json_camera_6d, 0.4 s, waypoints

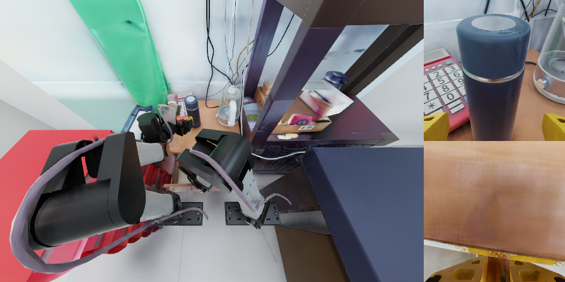R -68 103 664, -10 -30 95, 99 -13 6, 11. L -131 -114 551, 44 -65 62, 90 36 -25, 63. Camera 914, -1 -52 -85
{"right": {"position": [-0.068, 0.103, 0.664], "rotation": [-0.102, -0.944, -0.314, 0.990, -0.127, 0.063], "gripper": 0.011}, "left": {"position": [-0.131, -0.114, 0.551], "rotation": [0.063, -0.671, -0.738, 0.896, 0.365, -0.255], "gripper": 0.063}}

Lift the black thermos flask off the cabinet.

{"right": {"position": [-0.066, 0.103, 0.664], "rotation": [-0.103, -0.943, -0.317, 0.991, -0.126, 0.053], "gripper": 0.008}, "left": {"position": [-0.131, -0.114, 0.551], "rotation": [0.064, -0.671, -0.738, 0.896, 0.365, -0.255], "gripper": 0.063}}
